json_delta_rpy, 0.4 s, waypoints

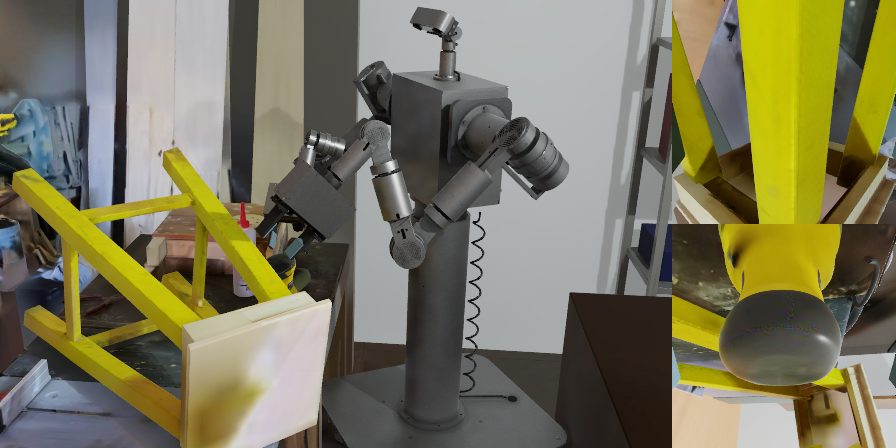R 418 14 163, 37 49 -79, -80 60 0, 82. L 536 346 312, 72 -2 -70, -68 -23 -69, 81. Camera 903 1676 848, -32 -88 -34, -94 34 0

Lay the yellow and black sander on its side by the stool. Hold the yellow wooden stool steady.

{"right": {"position": {"x": -2.9, "y": -5.0, "z": 6.4}, "rotation": {"roll": -0.1, "pitch": 0.0, "yaw": 0.1}}, "left": {"position": {"x": -5.0, "y": 0.3, "z": 4.7}, "rotation": {"roll": 0.0, "pitch": 0.1, "yaw": 0.0}, "grip": 1.00}}
